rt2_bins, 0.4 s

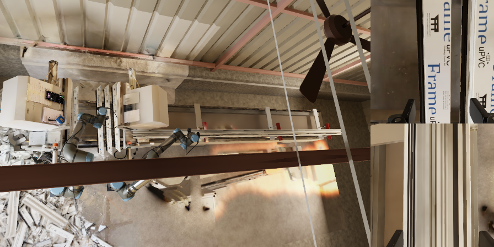R 461 -1025 321, 31 -17 -93, -95 1 -32, 87. L 645 -113 191, 0 0 -100, 4 -100 0, 67. Camera -2 -2 2652, 22 -39 -90, -9 -92 38

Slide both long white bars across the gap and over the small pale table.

0 132 122 128 128 131 128 0 128 128 128 128 128 128 61
